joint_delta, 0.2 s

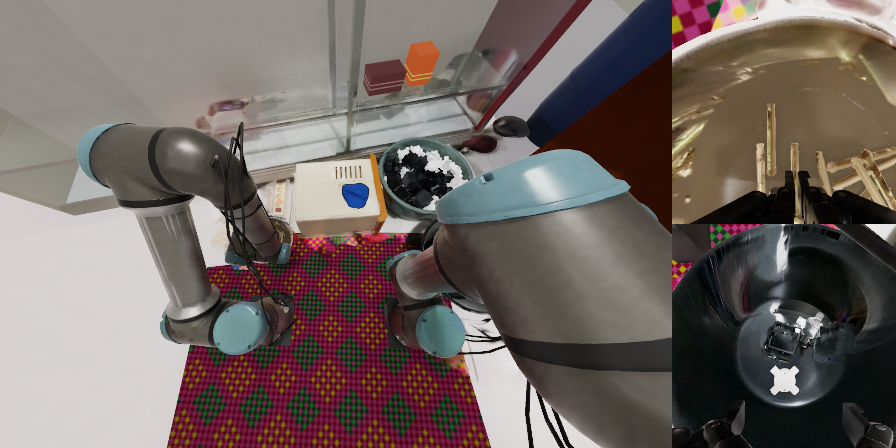R joints 16 -97 132 -125 -90 21, 227 -571 94, -1 0 -100, 100 -8 -1, 87. L joints 85 -46 147 -191 -91 61, 335 351 -179, 1 -2 -100, 91 41 0, 7. Camera 67 9 747, 38 1 -93, 2 -100 -1

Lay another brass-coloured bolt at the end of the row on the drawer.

R500500500500500500501 L501406513582500494494
